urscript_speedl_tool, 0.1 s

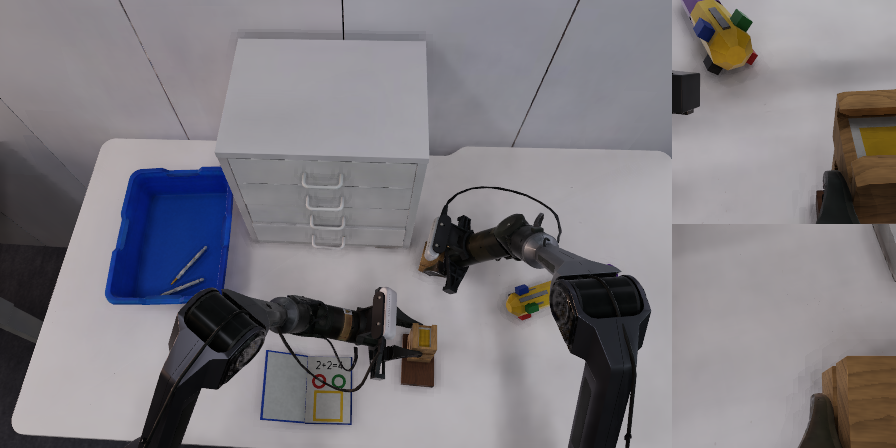R 166 978 420, -53 83 16, 29 0 96, 46. L 110 928 240, 91 40 -8, -9 1 -100, 46. Camera 1014, -3 89 46, 100 4 0

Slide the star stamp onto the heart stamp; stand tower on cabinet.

speedl(in_tool([0.040, -0.001, -0.058, 0.00, 0.00, 0.00]), a=5) # right
rq_move(255) # right
speedl(in_tool([0.000, 0.000, 0.000, 0.00, 0.00, 0.00]), a=5) # left
rq_move(255) # left
